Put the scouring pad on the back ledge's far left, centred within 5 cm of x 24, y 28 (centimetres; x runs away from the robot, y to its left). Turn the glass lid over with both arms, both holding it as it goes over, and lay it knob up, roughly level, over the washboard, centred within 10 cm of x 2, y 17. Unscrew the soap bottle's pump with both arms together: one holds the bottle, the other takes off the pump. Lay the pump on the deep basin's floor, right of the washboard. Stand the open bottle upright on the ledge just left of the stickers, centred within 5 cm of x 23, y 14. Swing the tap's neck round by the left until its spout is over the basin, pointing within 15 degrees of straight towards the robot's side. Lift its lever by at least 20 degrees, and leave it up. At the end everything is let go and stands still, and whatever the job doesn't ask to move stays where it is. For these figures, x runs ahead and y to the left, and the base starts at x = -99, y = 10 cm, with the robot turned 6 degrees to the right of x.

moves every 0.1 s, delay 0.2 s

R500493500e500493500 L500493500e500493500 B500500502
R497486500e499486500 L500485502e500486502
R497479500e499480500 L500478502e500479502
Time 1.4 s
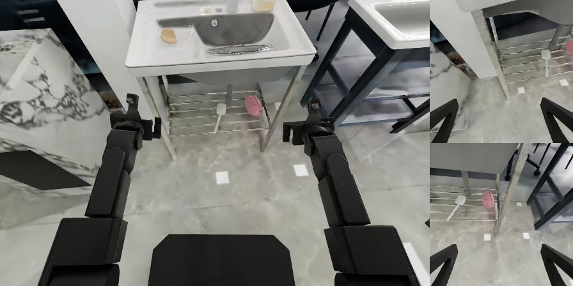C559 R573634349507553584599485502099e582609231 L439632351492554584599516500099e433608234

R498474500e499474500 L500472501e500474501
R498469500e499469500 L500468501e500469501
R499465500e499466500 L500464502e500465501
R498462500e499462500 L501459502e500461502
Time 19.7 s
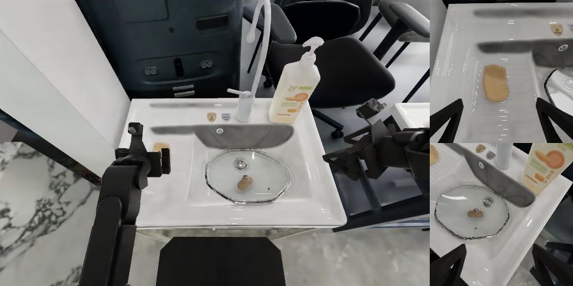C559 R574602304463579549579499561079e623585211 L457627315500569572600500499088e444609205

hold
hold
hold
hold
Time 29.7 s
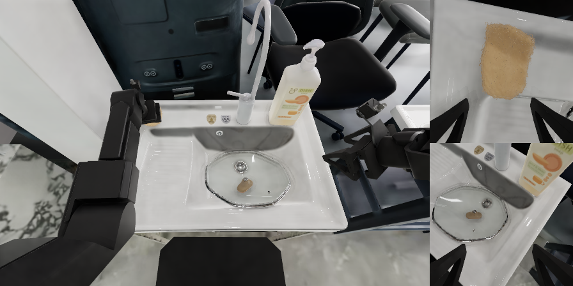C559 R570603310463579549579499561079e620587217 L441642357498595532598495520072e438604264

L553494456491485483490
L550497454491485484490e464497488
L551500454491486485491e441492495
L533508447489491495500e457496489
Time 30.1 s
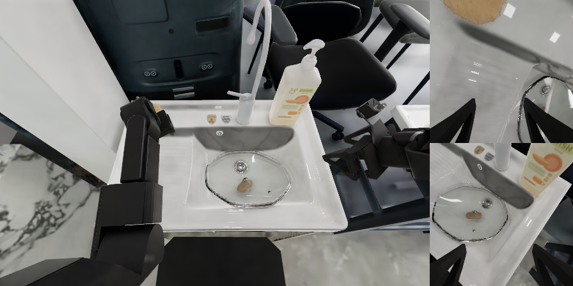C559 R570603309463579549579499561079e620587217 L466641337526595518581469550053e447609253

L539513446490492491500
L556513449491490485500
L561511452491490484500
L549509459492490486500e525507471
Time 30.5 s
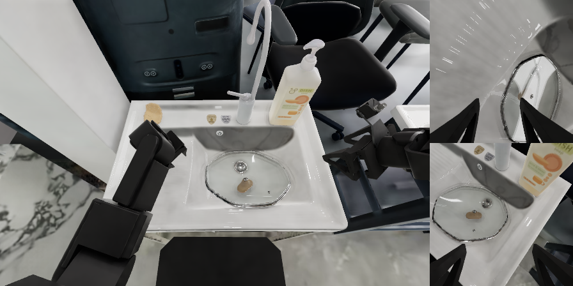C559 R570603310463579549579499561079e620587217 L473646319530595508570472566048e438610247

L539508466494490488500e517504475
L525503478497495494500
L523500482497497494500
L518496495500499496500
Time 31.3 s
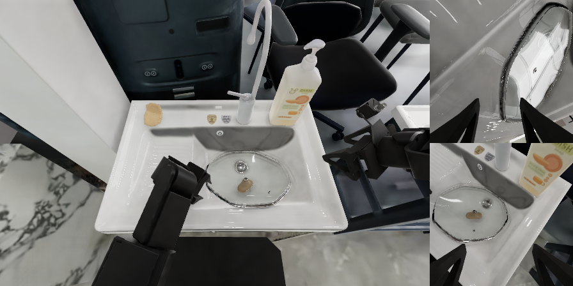C559 R570603309463579549579499561079e620587217 L493652299548588502550470581048e449613232

L504496503
L503496502
L503497501
L502498501
L502499501
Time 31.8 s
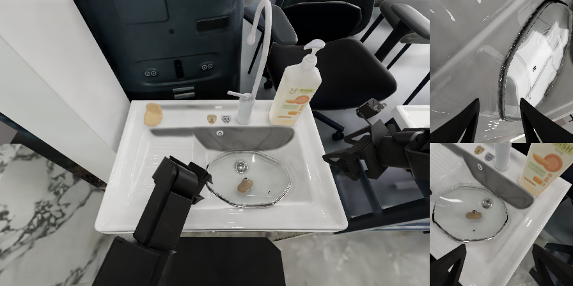C559 R570603309463579549579499561079e620587217 L493652299548588502551470581048e450613232

L501499501
hold
L508511502499500502500
L515521504498501503500
L522525501495501501500
L519523500495501500500e512499509
L511520499496500500500e505499507
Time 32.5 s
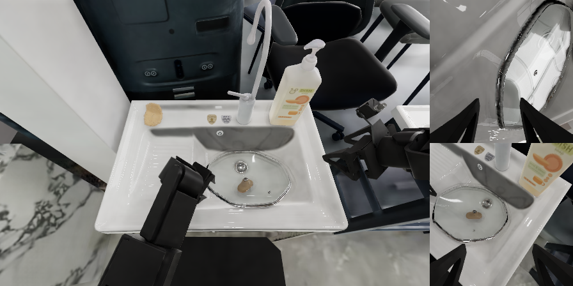C559 R570603309463579549579499561079e620587217 L498657300544590502554472579048e453613233

L506516499
L508513498
L510510498
L508508498
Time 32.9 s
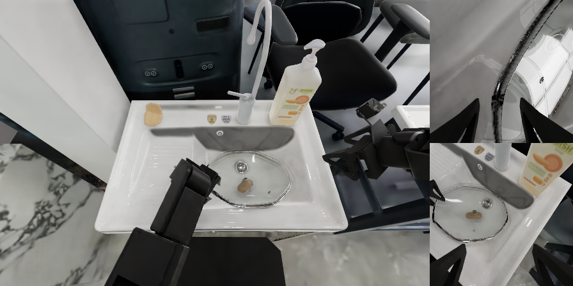C559 R570603309463579549579499561079e620587217 L500662301543591501555474580048e456613235

L506507498
L507508498e499499504
L508508498e499499505
L503508499
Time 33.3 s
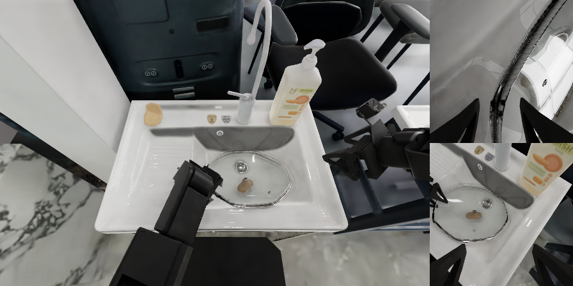C559 R570603309463579549579499561079e620587217 L502665301545590501553473580048e457613235

L500506499499500501495
L500504498498500500495
L500502499498499500492
L500502499499499500492
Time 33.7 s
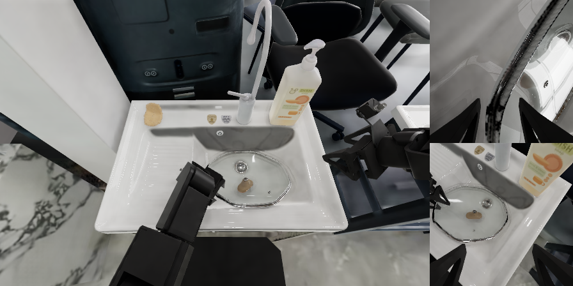C559 R570603309463579549579499561079e620587217 L503667301543590500554474580043e458613236

L501502499499500499492
L501502498498500499492
L501503497498500500492
L500503497499500500492
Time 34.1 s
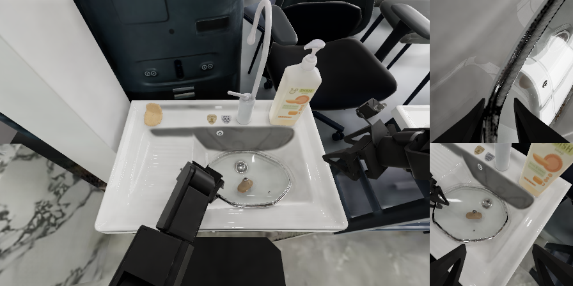C559 R570603309463579549579499561079e620587217 L503667301544590501554473580032e458613236

L500503496498500500495
L501503496498500500495
L500503496498500500506
L500503496
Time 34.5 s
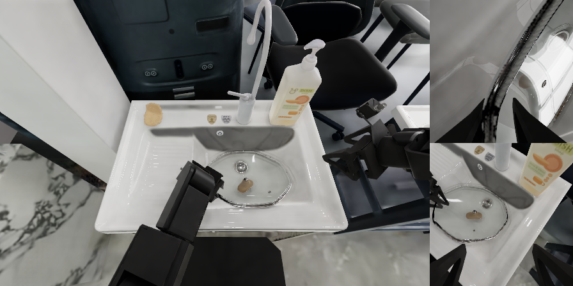C559 R570603309463579549579499561079e620587217 L503666302544590500554473580030e458613236

L500503497
L500503497
L500503497
L500503496
L500503497
L500503497
R497498499495500505467 L501493504503498497490
R495497497490501510467 L502483511508496494490
R496496500490502510480 L502473518512495492490
R496496500489503510500e518482512 L504466521514495492473
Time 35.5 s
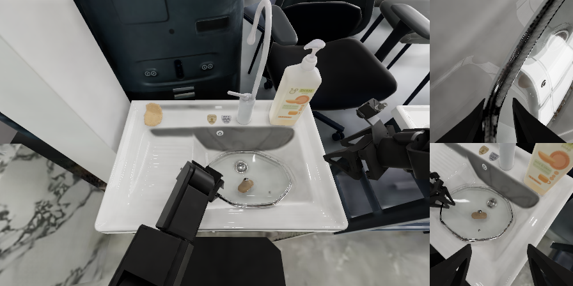C559 R569603308459579545579507561056e621586218 L503666302546589502553471580029e458613235

R495496500489503511500e523476513 L504466517516495491476e498500484
R500498496489500507500 L504466514518495491480e497500479
R498496499489502509500 L496471507520497494485
R495497499489502510500e512486511 L493471503521497493488
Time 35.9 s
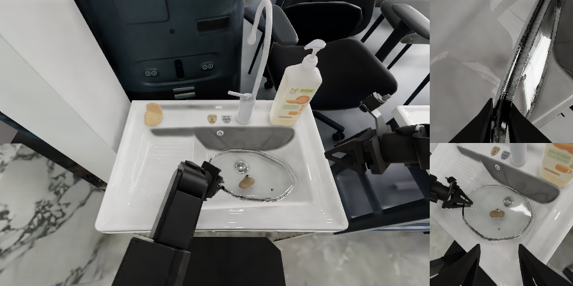C559 R567601307446578532578532554045e626581222 L506657307556580521543450575013e458613227

R494496500489502511500e515481512 L493468501521496492489
R499499497488500508500 L494466501522496492489e488495465
R499497501489502509500 L495464502523497492490e483494468
R496497500488503510500e508488509 L497455504527500493490
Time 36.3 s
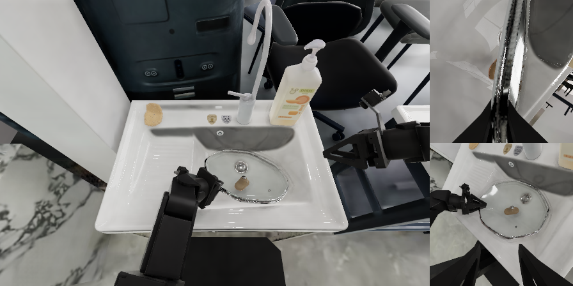C559 R563599305435573522572551547045e629577224 L504655304559571538536434566012e457613214

R494496500489503511500e510485509 L501452505526499491490
R498498497489501508500 L502452504525498490490
R499497500489502509500 L499453505526499491490e482493483
R496496500489502510500e505492507 L496454504525500492490e476493488
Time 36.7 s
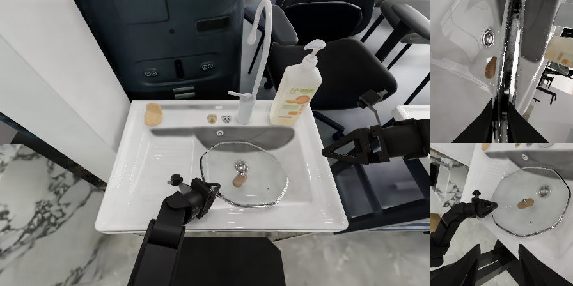C559 R561598304424564512564569535045e631574227 L503649301564553556528417548013e452610202

R496496501489503511500e506490507 L490456503520506495490
R498499498488502509500 L489457501514508494490
R499498500489503509500 L485449506513512495490
R497497500490502509500 L479440511512515497490
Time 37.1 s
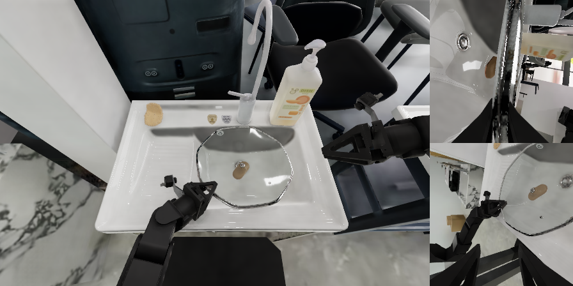C559 R558596302415552505552583521045e632573229 L500641300569535563521407529013e444607197

R497497501493501507500e503494505 L482442517514511499490
R495499502495502506500e503495505 L482437522515510498490
R496502499493501505500 L485435516512514495490
R498500500494501504500 L488440513513514497490
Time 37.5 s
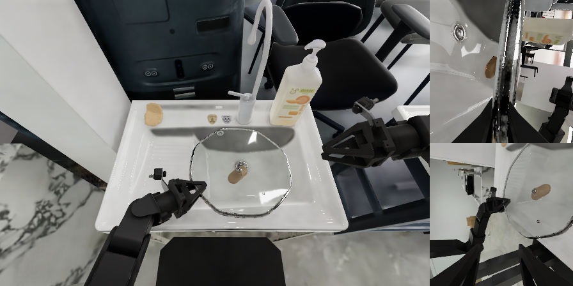C559 R556595302409541500541591508045e632573229 L491634299580532550522406525013e430606202

R495505501496501502500 L484444514512512499490
R492506501498500503500 L485447511509513497490
R491506501498500503500 L487445509512514498490
R494504501 L493454510512508498490
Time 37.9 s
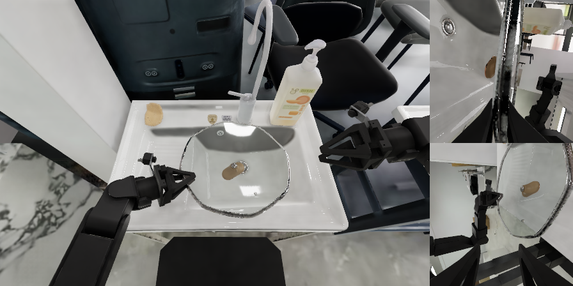C559 R556596301408538499538592502045e632573230 L485625300589529536523405521013e422605208

R495503502 L496460508510506498490
R494503502 L499462504508508497490
R493504502 L497461504509508498490
R495504502 L496462506510507498490
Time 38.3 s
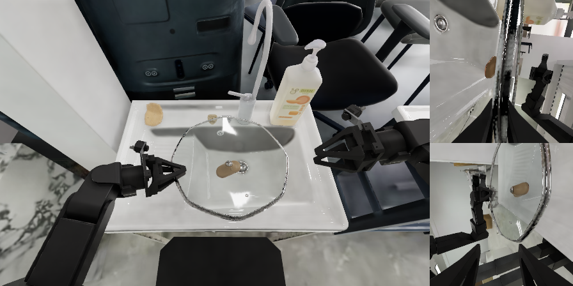C559 R553597301407536498536593501045e631575230 L480618302592528526524404517013e415602214

R496503502 L499464504510506498490
R496503502 L502468504509505498490
R496502502 L501468504509505498490
R496502502 L501467503509506497490
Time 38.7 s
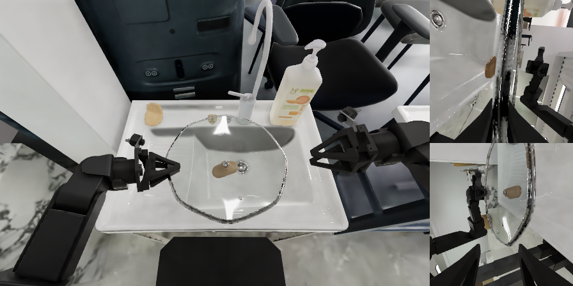C559 R552599301407536498536593500045e630576230 L477614302594528521525404514013e411601217

R496503502 L499468504509505498490
R496502502 L500471504508504498490e485491511
R497501502 L502473503508503498490e487492509
R498500502 L504477501508503500490
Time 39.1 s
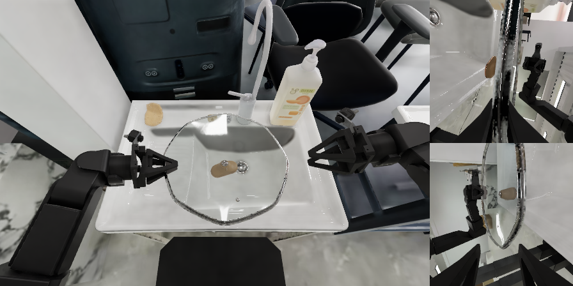C559 R551600301407536498536593500045e630576231 L476611303595526517524404513013e409600219

R499500502 L507479500507503499490
R498500502 L508478499507503498490
R499500502 L508478499507503498490
L507480500506502498490
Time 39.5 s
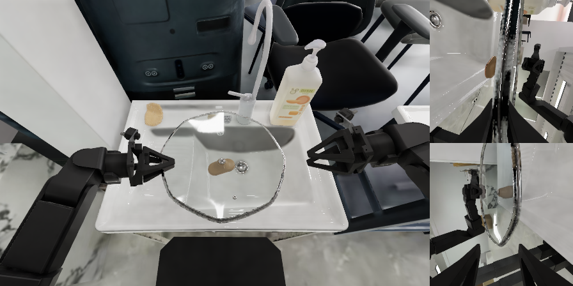C559 R551600301407536499536593500045e629577231 L475610303595527517525404511013e406598221

L504486501504501498490
L502493500
L501497500
L501498500
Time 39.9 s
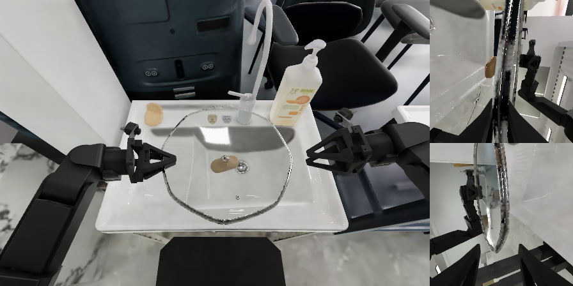C559 R551600301407536499536593500045e629577232 L476606303595525516524403506013e406598221

L501498500
R492504512500496500500 L501498500
R484509523499492500500
R484507525499495501500
R484510517499497500500
R483513510499496499500e494499524
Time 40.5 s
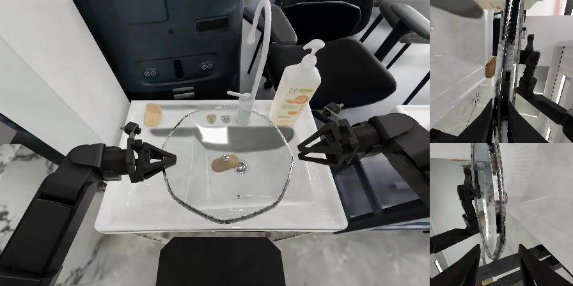C559 R547601307407536493536593503045e626580239 L477606303596524516524403506013e406598221

R479510509499496501500e495498525
R485506504
R487505501
R487505497
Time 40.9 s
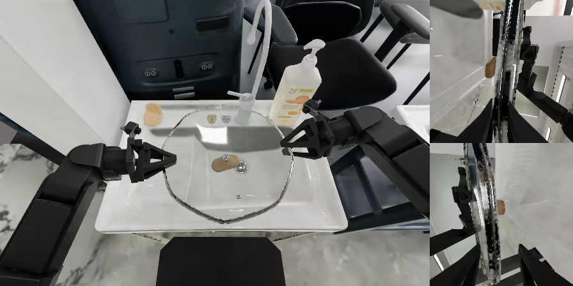C559 R540606311408537488537593504045e622582248 L477605303596524517524403505013e406598221

R489504498e499498507
R492503499499499500500e501495508
R497501499
R498500500
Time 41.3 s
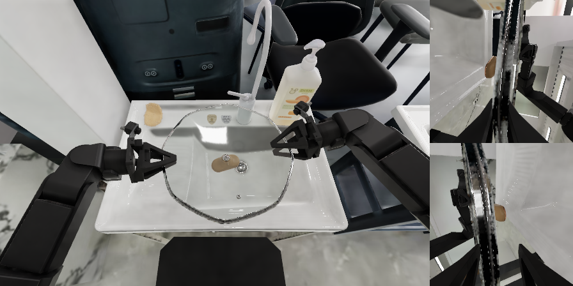C559 R534608311408536487536593504045e620583250 L477605303596524517524403505013e406598221

R497502499
R495502498
R494501498
R496500499500500500460
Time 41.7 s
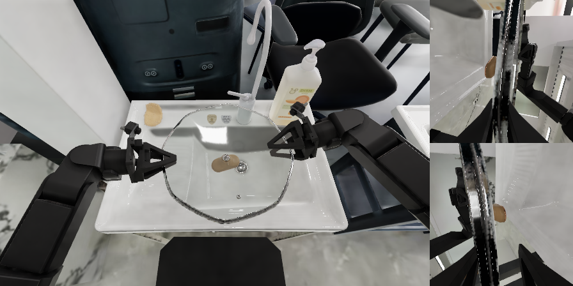C559 R533609311408536487536593504045e620583252 L477605303596524517524403505013e406598221

R499500499500500500460e502496502
R500499499500500500469
R502500498499500500490
R502500498499500500491
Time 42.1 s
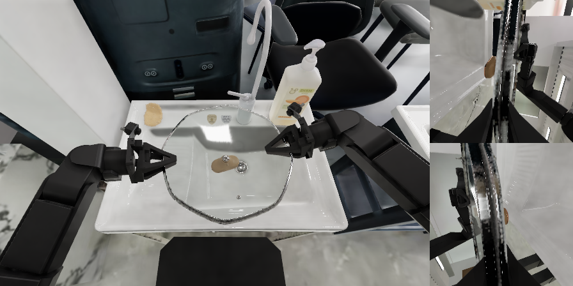C559 R531609311408536487536593505010e619583253 L477606303596524517523403506013e406598221

R502500498499500500491
R501500498499500500491
R502500498
hold
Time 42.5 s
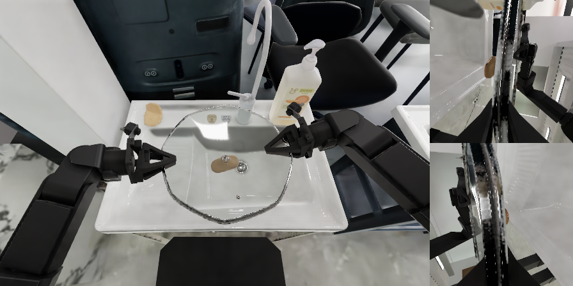C559 R531609311408536486536593505010e619583253 L477606303596524516523403506013e406598221

hold
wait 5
R500499500503501500491 L499498501503501501490
R500498500506501500491 L499497501506501501490
R499497498510502501491 L498497500511501502490
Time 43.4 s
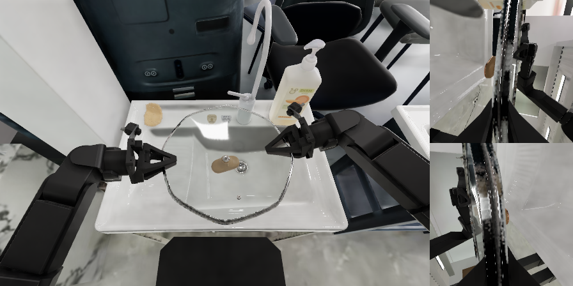C559 R531608311408536487535593505010e620583253 L477606303596524516523403505013e406598221

R499497496513502501491 L498497499514501502490
R499496494516502502491 L498497496516502502490
R498496494517502502491 L498497495517502502490e496496493
R499495494517502501491 L498497496517501501490e497497493
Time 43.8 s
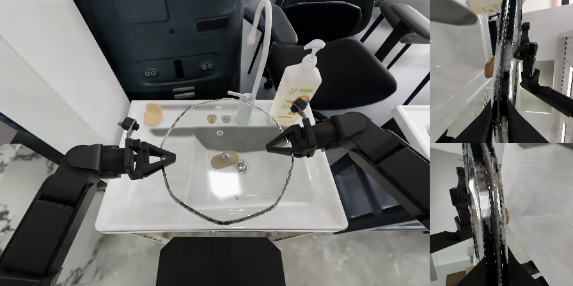C559 R531606311407536495534592521010e621582250 L476604304596523518525404487013e406598220

R499495494518502501491 L497497495517502502490
R498496494518502501491 L497497495517502502490
R498496494518502501491 L498498495517502502490
R499495496518502501491 L499498495517501501490
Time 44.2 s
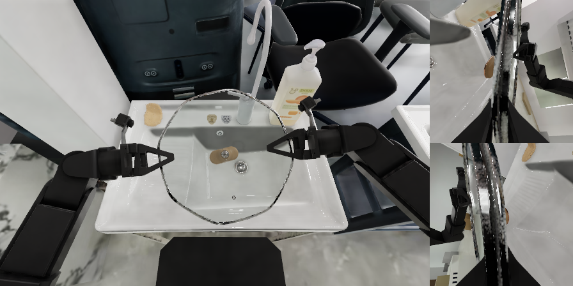C559 R531603310406533507533583544010e622583244 L476601303596519521526412460014e406598219

R500495496517502501491 L500498495517501501490
R500495496518502501491 L500498495517501500490
R499494496518502501491 L499498495517501501490
R500495497518502501491 L499498496517501500490
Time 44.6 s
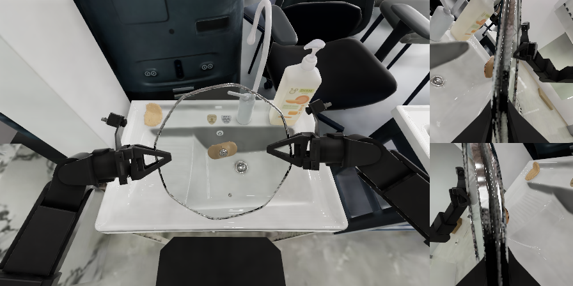C559 R530600308406527520533566567010e622584238 L475599302596515524527430434014e408599218

R500495498518502501491 L499498497517501501490
R500494499518503501491 L498499498517500501490
R500493500518503501491e487513483 L497498500517500501490
R499492501518503502491e485514483 L497498501517500500490
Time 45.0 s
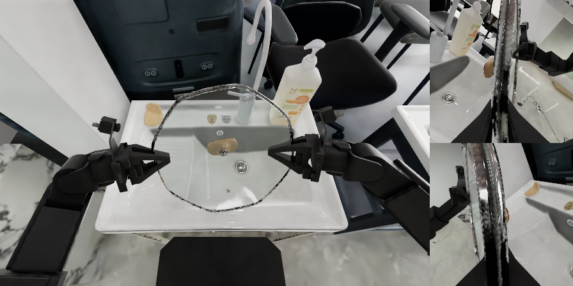C559 R530599305406521526533549581010e622586233 L475598301596510525526448419014e410601217

R499492501519503502491 L497498501517500500490
R500492501519503502491 L498498501517500500490
R500492501519503502491 L498498501517500500490
R500491501518503501491 L498498501517500499490
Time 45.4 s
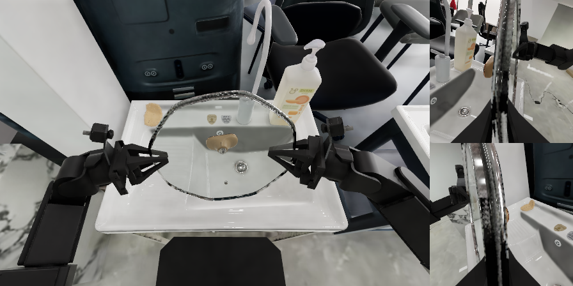C559 R529597304406512532534525591010e618590227 L474596300597504525525473407014e416604218

R500491501518503501491 L498498501517500499490
R501491501519503502491 L498499501517500499490
R500491501519503502491 L498498502517500499490
R499491501518502502491 L497498501516500499490
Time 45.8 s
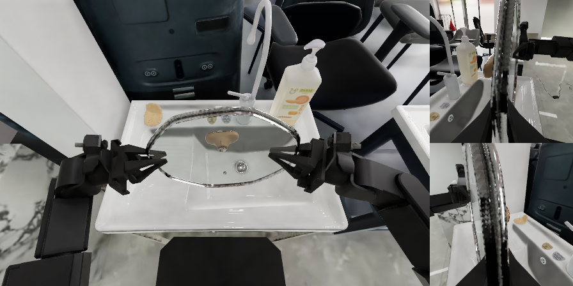C559 R529595303406502535535499594010e613594222 L474594300597498524524501403014e423607221

R496489498519501502491 L494495494519502502490
R495486497520501503491 L493489493521502501490e474487495
R497484498520501503491 L496490494521501501490e458478493
R498487497520501502491 L497498492519502503490
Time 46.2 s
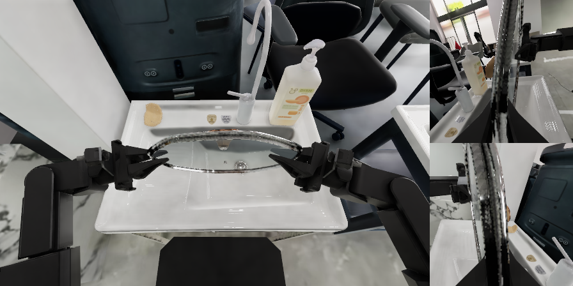C559 R529594303407493536536475590010e607597219 L474594301597489523525525406013e420606222

R498490496519501502491 L497504491517502503490
R498491497519501501491 L497505494517501503490
R496491498519501501491 L496505494517500503490
R496491497519500501491 L495505495517500502490
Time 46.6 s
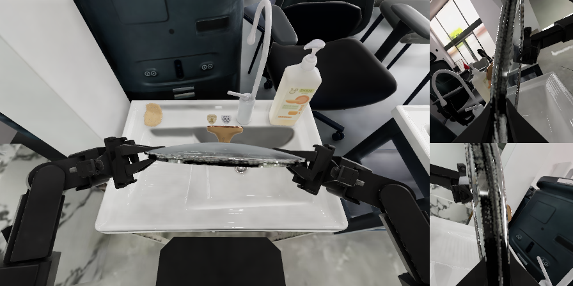C559 R529591301407481532537448577010e605599217 L474589301597482516523555420013e409600222

R496491497519500501491 L495507496517500502490
R497492497519500501491 L495509496517500502490
R496495497518500501491 L494510497516499502490
R495496497517500501491 L494512498515499502490e489492497
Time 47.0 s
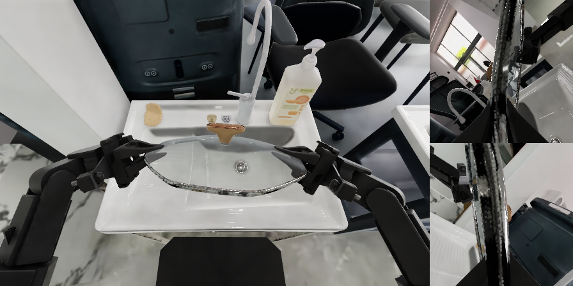C559 R530589301407474527537430561010e605599217 L474587300597478511524574437013e407599221

R495496498517500501491 L493512500516498502490e488491499
R495496498518499500491 L493514499516499503490
R494495499518499500491 L493514500516498503490
R495494500518499500491 L493514503516498502490
